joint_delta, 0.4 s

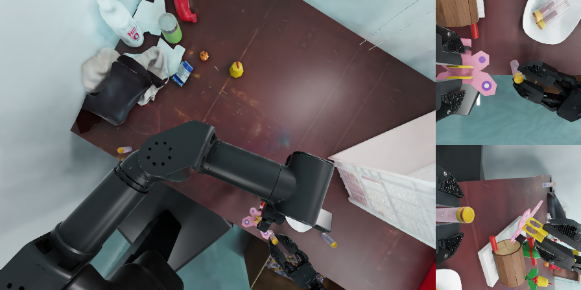R joints -54 -76 94 -87 -50 -35 60, 317 -232 63, -8 90 -42, 100 9 0, 21. L joints -84 10 -73 -74 84 89 -27, 344 -91 154, -43 -44 -78, -77 -27 58, 18. Camera 406 224 778, -4 -4 -100, 77 -63 0

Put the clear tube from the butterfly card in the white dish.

R352506432408704656579489 L500500500500500500500495
